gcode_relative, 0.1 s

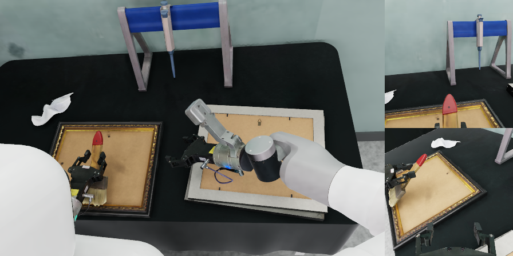R 396 -30 103, 31 83 -47, 86 -45 -23, 68. L 369 198 100, 97 -10 -22, -10 -99 0, 36. Camera 11 -208 875, 50 17 -85, 9 -99 -14

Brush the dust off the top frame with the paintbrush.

T1 G91 G1 X0.0 Y0.0 Z0.0 A0.0 B0.0 C0.0 S68.9
T2 G91 G1 X2.8 Y0.6 Z-6.8 A0.2 B-0.1 C0.1 S0.0
